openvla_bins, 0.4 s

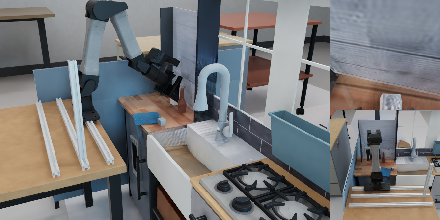R 31 -53 1444, 67 39 64, 56 31 -77, 74. Camera 534, 0 -92 -38

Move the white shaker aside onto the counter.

127 128 127 128 128 128 255
